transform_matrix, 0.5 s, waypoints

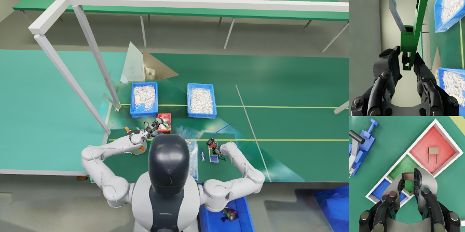R 422 -398 40, 28 28 -92, 70 -71 0, 16. L 545 68 335, 72 -70 2, 6 3 -100, 19. Camera -108 -20 1408, 55 -1 -84, 2 -100 2
right matrix: 0.656 0.699 0.284 0.422 0.643 -0.715 0.275 -0.398 0.395 0.002 -0.919 0.040; gripper: 0.016
left matrix: -0.696 0.061 0.715 0.545 -0.715 0.034 -0.699 0.068 -0.067 -0.998 0.020 0.335; gripper: 0.019

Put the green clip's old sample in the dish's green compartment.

right matrix: 0.655 0.699 0.285 0.422 0.643 -0.715 0.276 -0.398 0.397 0.003 -0.918 0.040; gripper: 0.031
left matrix: -0.693 0.055 0.719 0.546 -0.718 0.037 -0.695 0.069 -0.065 -0.998 0.013 0.336; gripper: 0.006
